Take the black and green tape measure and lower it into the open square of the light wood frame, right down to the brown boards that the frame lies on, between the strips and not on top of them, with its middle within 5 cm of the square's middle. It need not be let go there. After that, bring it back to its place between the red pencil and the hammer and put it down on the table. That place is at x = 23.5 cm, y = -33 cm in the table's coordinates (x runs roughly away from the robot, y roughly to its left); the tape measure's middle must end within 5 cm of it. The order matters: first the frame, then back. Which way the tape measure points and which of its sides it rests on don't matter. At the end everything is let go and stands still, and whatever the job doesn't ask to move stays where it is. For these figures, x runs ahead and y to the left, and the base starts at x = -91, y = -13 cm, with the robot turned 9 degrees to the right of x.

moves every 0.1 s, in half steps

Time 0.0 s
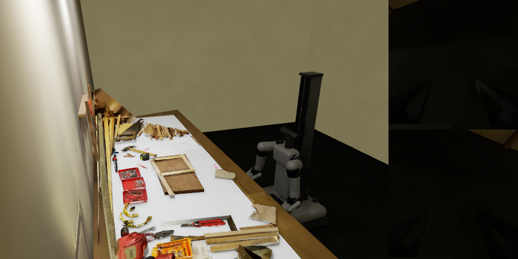C520 R522856781425564486462476590089e636804816 L577858646439566457463525590090e681804703

R522500509 L527498513
R544498520 L555494524
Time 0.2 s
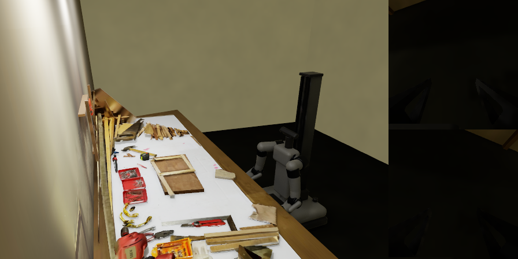C520 R524854781424564485462476589089e637805816 L579856648438565457464525590090e683805704

R539504516 L548502519
R545512522 L555506518
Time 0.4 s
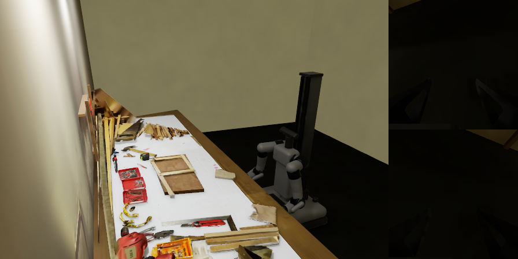C520 R528855782425564484461477589089e641806819 L584857651438566457464525590090e689807706

R548498526 L559484519
R555492528e562518516 L562470523e563518536
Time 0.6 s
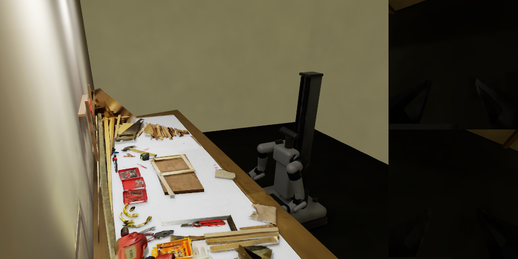C520 R532853784425564484462477589089e645807821 L589853653438565457464525590090e694808707

R557492529e564516512 L564474523e558516538
R556486527 L561466524
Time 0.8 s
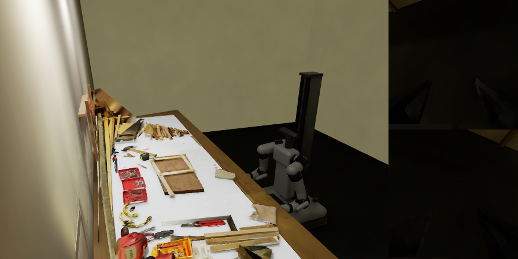C520 R537852787424564486463476590089e651809822 L595851656439566456463525589090e700810711

R551482518 L551456523
R551466523 L545434516
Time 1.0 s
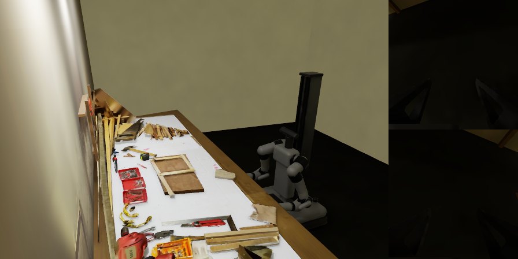C520 R542848789424564486463476590089e656809824 L600845657439566456462526589090e704810712

R557454525 L542414519
R550438515 L529398514
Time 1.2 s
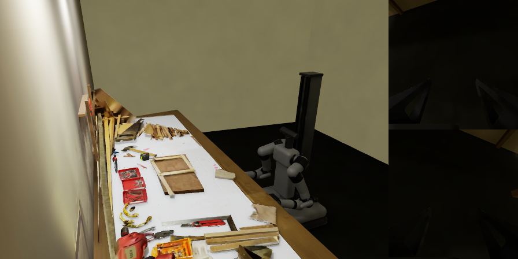C520 R547842791424564486463476590089e660809827 L604836659439566456462525589090e707809712

R542434514 L519396507
R530426510 L507394505
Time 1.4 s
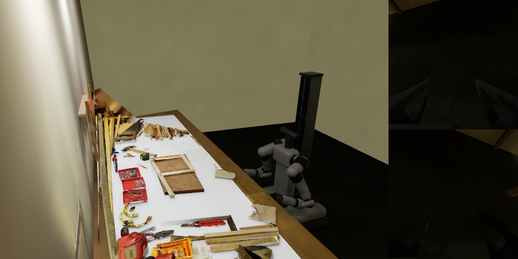C520 R550835792424564486463476590089e662809829 L605827661439567458463522590090e708808708

R521422506 L497386490498502499500
R512454503 L502420490494500498500e505432444
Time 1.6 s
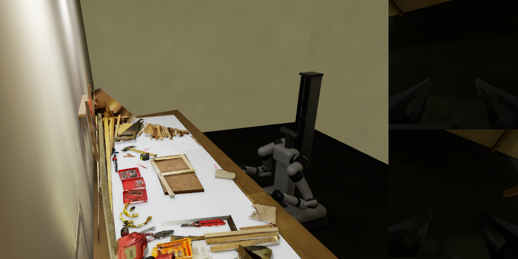C520 R551828793424564486463476590089e662807830 L605818660439567457463523590090e708802699

R508444501499496497500 L496412488496502499500
R506458502 L505444504500500500500
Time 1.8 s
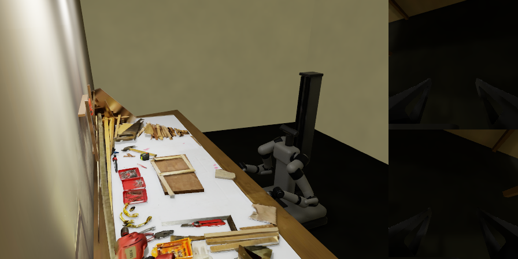C520 R552825793425564485462477589089e662803830 L605813659440567457463525590090e708797697

R503432503501496498500 L497424501502502501500
R504450501 L502436501497500503500
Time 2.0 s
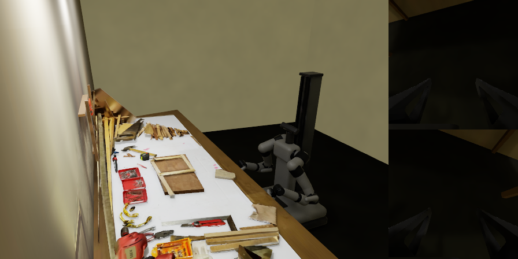C520 R552820793426565484461477589089e662798830 L605808660439567457463524590090e708792697

R504432500500494496500 L497420497502502501500
R502448501 L500436500499500502500
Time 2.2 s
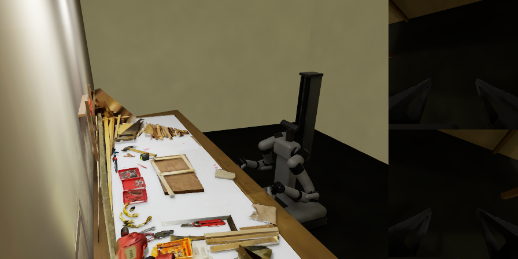C520 R553816793427566483459478589089e662792831 L605802659439567458464523590090e708787697

R501470503 L504458501
R500446500500496500500 L499438497500500500500
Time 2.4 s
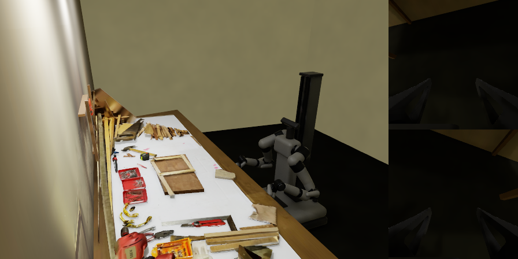C520 R552812793427566482459478588089e662788832 L605799659439567457463524590090e708783697

R503458503e497438518 L502450505498500499500
R503430499499494497500e489426522 L493418497500502500500
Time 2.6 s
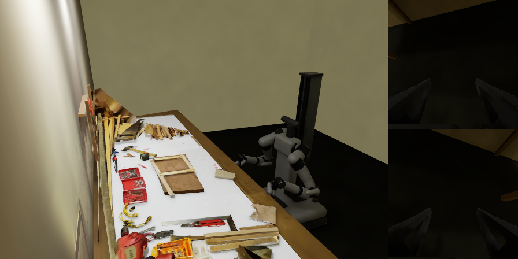C520 R553809792429567479456480588089e662783833 L605794659440567457464524590090e708778697

R500448504 L503436503499498502500
R497426507501496498500 L496420499502502501500
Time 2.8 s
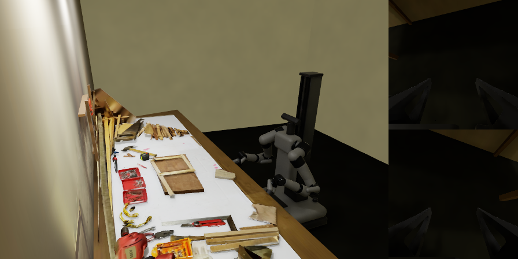C520 R553805793429567480456480587089e661779834 L605790659440568458464524590090e707775697

R497444501 L500436500497500503500
R500468500 L505458504
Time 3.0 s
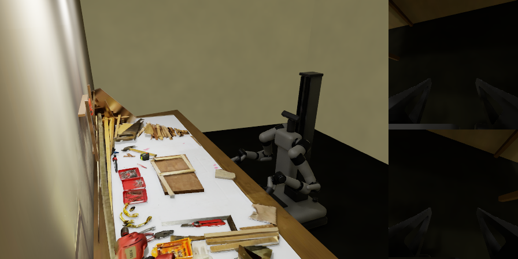C520 R553799793430568478455481587089e661772835 L605784659439567457463524590090e708769697

R499444502500496500500 L501438498500500500500
R503454503 L504448506500500500500
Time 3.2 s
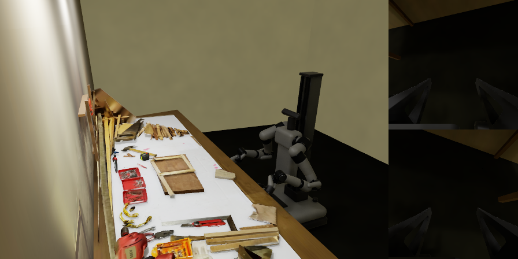C520 R553797793430568478454481587089e661769835 L606783660440568458464524590090e709766697

R500428500501494498500e487426521 L493418495501500503500
R500448500e491426518 L502436501497498501500
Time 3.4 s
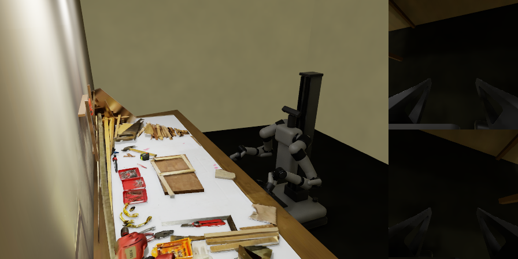C520 R553791791432569474451483586089e660762837 L605775659440567457463524590090e708759697

R500430504501496496500 L496420499503502499500
R497444507 L500438500499500502500
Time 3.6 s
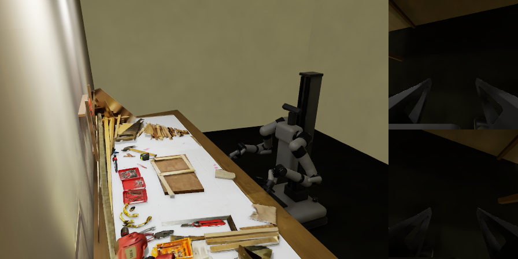C520 R553786792433570475451483585089e660757838 L605770659440568458464524590090e708755697

R497464503 L503456503
R497444501500496500500 L501440496500500500500
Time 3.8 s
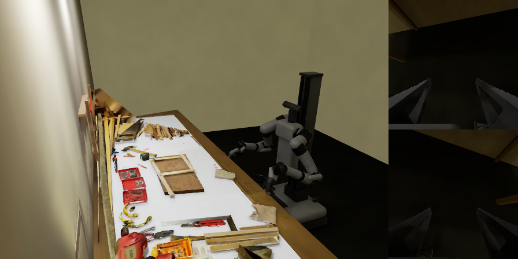C520 R553783793433570474450484585089e659752838 L605766659440567457463524590090e708750697

R501456503 L504450506500500500500
R500428500499494497500 L493418495499502502500
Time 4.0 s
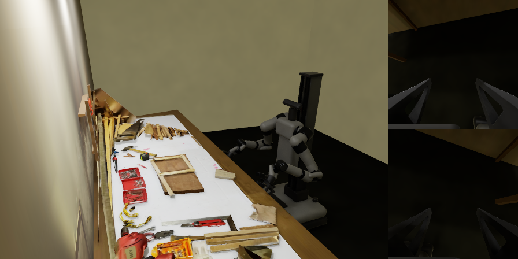C520 R553779793434570473449484585089e659747839 L605762659439567457463524590090e708746697

R499444502e493426519 L502436501497498501500
R499428502499494497500e486420525 L497422497501502498500
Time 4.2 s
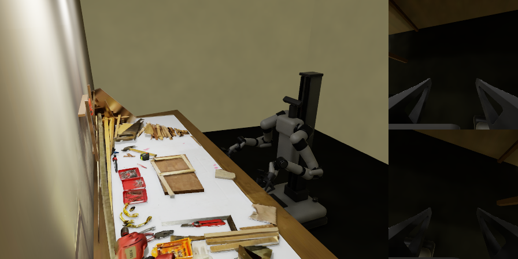C520 R554774792436571470446487583089e658741841 L605756659440567457463524590090e708741697

R497444503 L500436500499500502500
R496466505 L502458505
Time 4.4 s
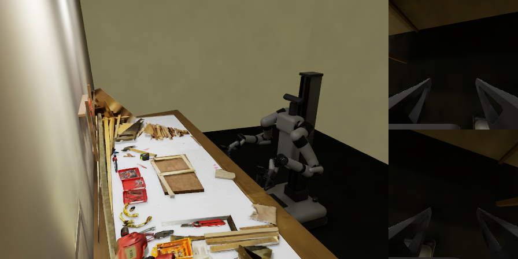C520 R553769792437571469446487583089e657735842 L605751659439567457463524590090e708736697

R499440504502496501500 L499440497500500500500
R502452505 L503450503498500499500
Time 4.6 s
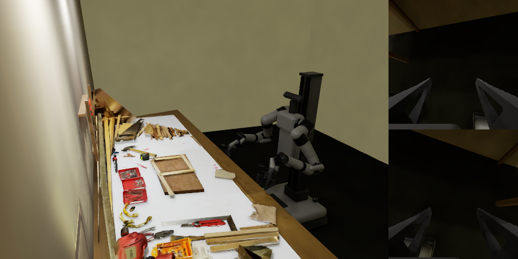C520 R553765793437571470445487583089e657731842 L605748659440567457463524590090e708732697

R499422502501494498500 L494420498500502500500
R500444500 L501436503499500502500
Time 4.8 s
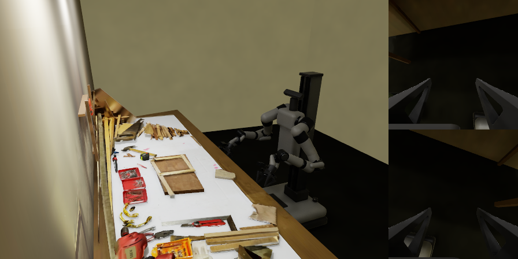C520 R553760793438572469444488582089e657726843 L605743660440568458464524590090e708727697

R498420499499494497500 L496420499502502501500
R497438501e491422516 L501436498497498503500
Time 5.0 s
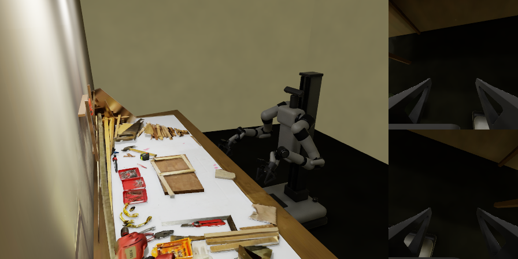C520 R553755792440573467442489581089e656720844 L605737659439567458464524590090e708722697

R499464502e496434516 L506460502
R499440504502498501500 L498440499500500500500
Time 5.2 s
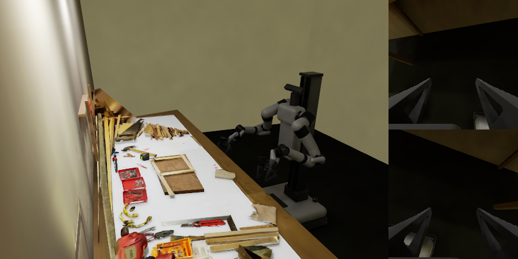C520 R553751792440572466441489580089e655714845 L605734659440567456463525589090e708718697

R500450504 L504448506500500500500
R500420500501494498500 L493416497502502501500
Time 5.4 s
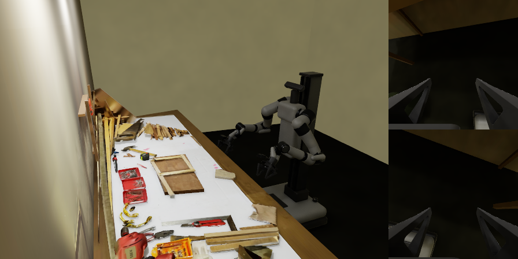C520 R554746792441573466441490580089e655709846 L605729659440567457463524590090e708713697

R497440503 L501436503499500502500
R497420501499494497500 L498420495502502501500
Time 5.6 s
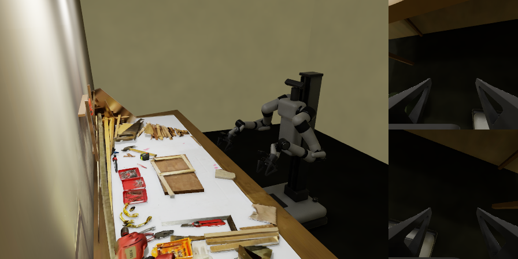C520 R553741792442574465440490579089e654704847 L605724660439567458463523590090e707708697

R497440501 L501438498497500501500
R499466502e495436513 L506460502497498501500
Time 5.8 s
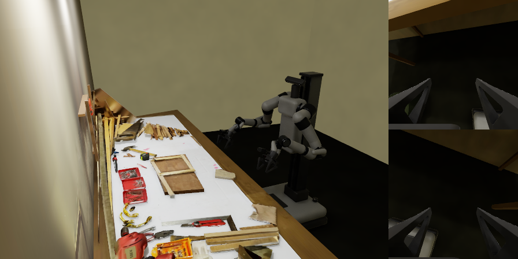C520 R553736792443574463438491578089e654698847 L605719659439567457463524590090e708703697

R498440499500496500500e488430519 L499438497500500500500
R502450505 L502450505500500500500
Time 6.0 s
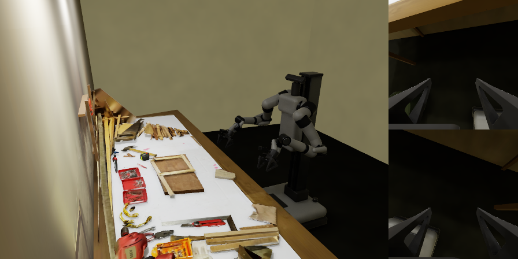C520 R554733792445574462437494577089e653693849 L605716659440568457463524590090e708699697

R494416504502496501500 L493418495499502502500
R497438501 L502436501497500503500
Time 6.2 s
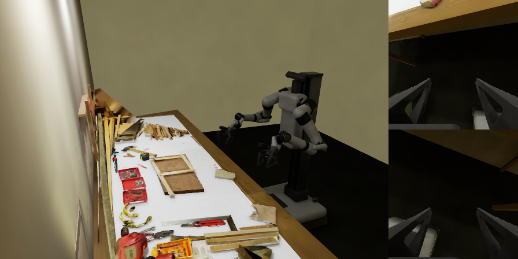C520 R554727792445575462437493577089e652687849 L605710659439567457463524590090e708695697

R497420503501494498500 L499422497503502499500
R498440499 L501436498499498502500
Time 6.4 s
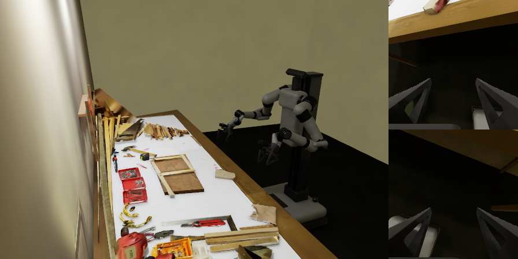C520 R554721792446575461435494576089e652682850 L605705659440568458464524590090e708690697

R499464502 L503458503
R500440500498496499500 L499438497499500502500
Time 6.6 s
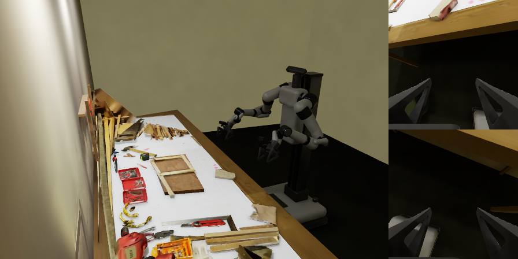C520 R553717792447575460435494575089e651677851 L605701659439567457463524590090e708685697

R500452504e492430514 L504450506500500500500
R499424504501496498500e486418518 L493418495500502500500
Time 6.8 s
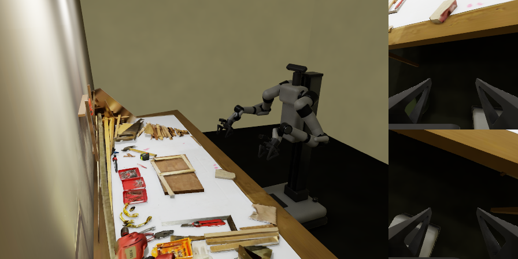C520 R554712792449575458433496574089e650671852 L605697659440567457463524590090e708681697

R503446503 L502434501497498501500
R499422504501496498500 L496420499502502501500
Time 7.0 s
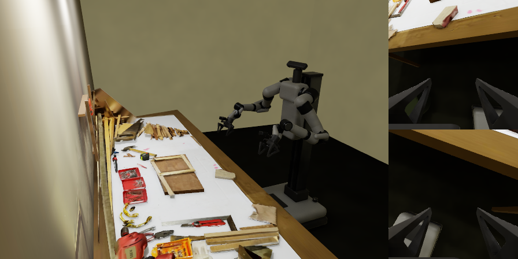C520 R554708792450576457432497574089e650665853 L605691659440567457463524590090e707676697

R496438500 L500438500499500502500
R497464503 L505460504497498501500
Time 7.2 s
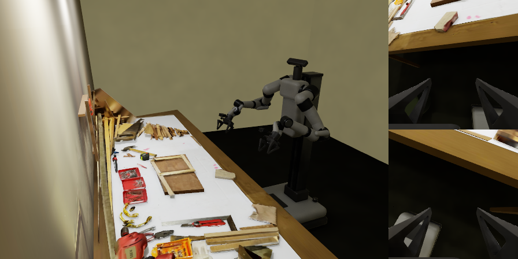C520 R553702792450575457432497573089e649660853 L605686659439567457463524590090e708671697

R500442500501496498500 L500438496498500499500
R502450505 L504448506500500500500
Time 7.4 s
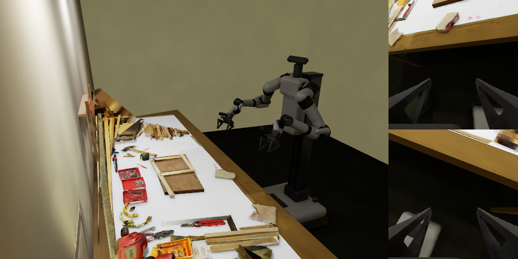C520 R554699792452576457432498573089e649655853 L606683659440568457463525590090e708667698

R499422504501494498500 L493418495501502503500
R499440497e490420513 L502436501499500504500
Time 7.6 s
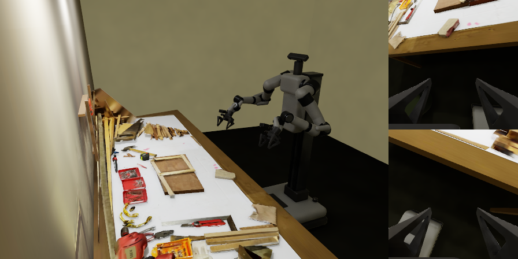C520 R554693792453576455430499571089e648649854 L605678660439567458463523590090e708662697

R500420500499494497500e487414516 L497422497502502501500
R497440503 L503438499497498501500
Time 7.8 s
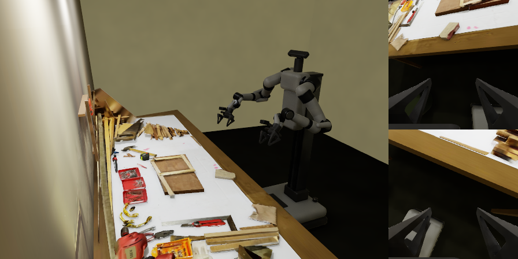C520 R554688792455576454429501570089e647643855 L605672659439567458463523590090e708657697

R496466505 L504458501
R499444502500496500500 L499438497500500500500
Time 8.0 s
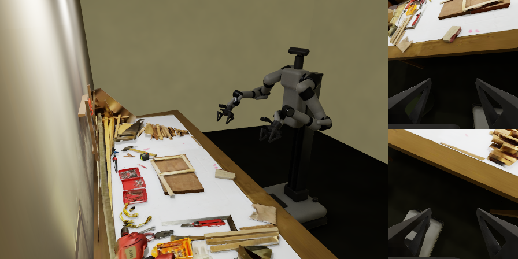C520 R553684791455576453429500570089e647639855 L605669659439566456462525589090e708654697

R500452506 L502448505500500500500
R499468504 L499458502
